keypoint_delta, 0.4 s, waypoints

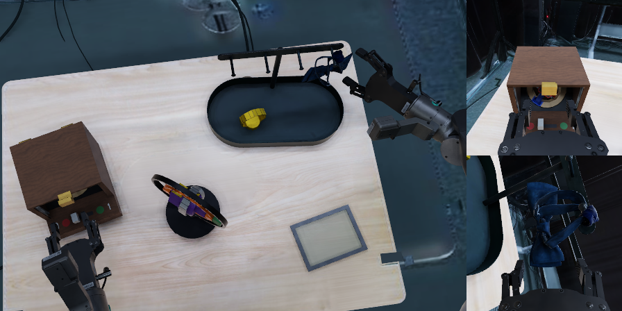R 250 1006 507, -74 11 67, 19 -91 36, 70. L -293 964 175, -36 26 90, 93 0 37, 48. Camera 1121, 0 95 30, 100 0 0

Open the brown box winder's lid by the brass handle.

R516499483499504499501496502 L500500500504501502496501498
